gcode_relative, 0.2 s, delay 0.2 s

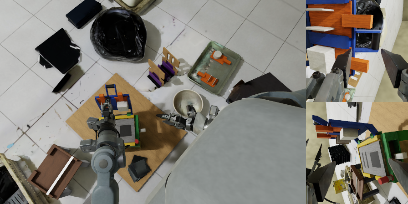R 243 -136 303, 83 38 -40, -37 -17 -91, 78. L 446 -32 366, 66 -55 -51, 40 -33 86, 42. Camera 123 51 1200, 21 -23 -95, -75 -67 0

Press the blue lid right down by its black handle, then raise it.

T1 G91 G1 X0.0 Y0.0 Z0.0 A0.0 B0.0 C0.0 S78.0
T2 G91 G1 X6.2 Y-5.8 Z2.4 A0.8 B1.0 C-1.2 S42.1
